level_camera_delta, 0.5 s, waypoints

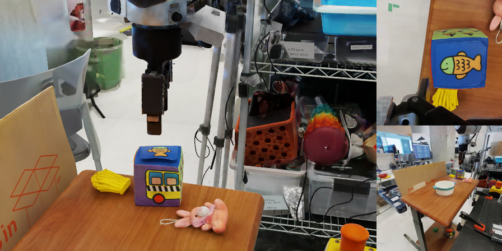R -49 362 766, -2 100 -1, -6 -1 -100, 88. Camera 502, 0 43 90, 100 0 0

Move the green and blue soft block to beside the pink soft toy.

R500502504501500498499
